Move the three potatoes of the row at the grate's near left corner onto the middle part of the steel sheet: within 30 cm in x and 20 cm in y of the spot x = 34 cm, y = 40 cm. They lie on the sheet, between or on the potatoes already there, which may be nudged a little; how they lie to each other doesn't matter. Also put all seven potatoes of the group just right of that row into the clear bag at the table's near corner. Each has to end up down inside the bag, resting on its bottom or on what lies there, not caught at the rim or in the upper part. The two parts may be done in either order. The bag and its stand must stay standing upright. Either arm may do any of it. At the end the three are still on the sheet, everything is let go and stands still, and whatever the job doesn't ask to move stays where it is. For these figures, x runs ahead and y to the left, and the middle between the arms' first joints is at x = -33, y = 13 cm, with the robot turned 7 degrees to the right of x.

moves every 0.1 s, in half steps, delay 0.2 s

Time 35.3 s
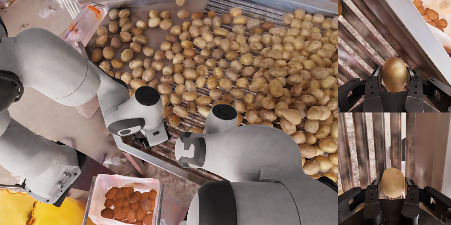C568 R541739290498596472457474414040e539581242 L488738314496599486409491459041e423585307

R423362543510494498490 L482412679518504497490
R376384535515488497490 L481454694513502497490
R330426515517482496490 L481486699508504499490
R305460500515482497490 L488502697504504498490
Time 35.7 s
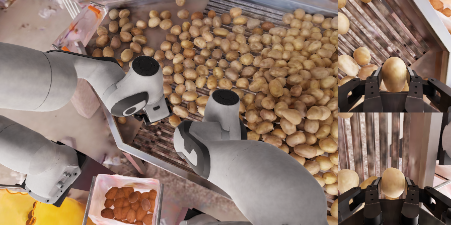C568 R537723295498597475461476411040e540580227 L489719334499600495409497460041e413581292

R301488484513482497490 L500510695503504497490
R304502476511482496490 L512512694502504494490
R313514463509482495490 L517512693504504493490
R315522451505484494490 L520510696505504491490
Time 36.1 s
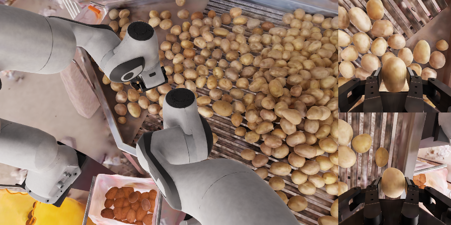C568 R509715296502599484472485405040e540580217 L486716365499600502409500459041e414583305

R324532425496486492490 L519508697506506492490
R332542406490486490490 L519508700506506492490
R345554386486490489490 L518506701506506492490
R357562372482492488490 L517504703505506494490
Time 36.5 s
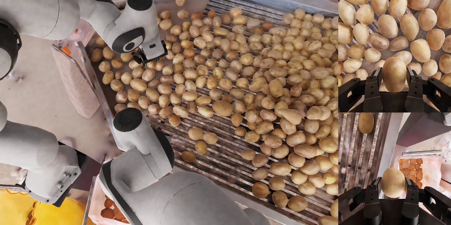C568 R484716286508599488484490402040e536580220 L487717394502600506409505459041e415588324

R376586377483496489490 L515504702507506495490
R387608386486498489490 L515506702507506495490e520588605
R412636415492504491490 L515532670505506497490
R434658438496508492490 L515560639504506495490
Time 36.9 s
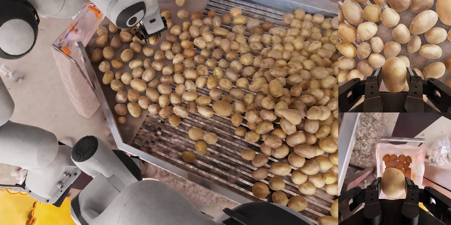C568 R467724268515598485491486401040e526581228 L488717423506599511409510459041e416597339

R455670463499512494490 L518582588501506498490
R466676475499514494490e354600659 L518594551501506498490
R471670484498512496490e361610637 L519590531501506498490
R472660487497512497490 L516582521503506497490
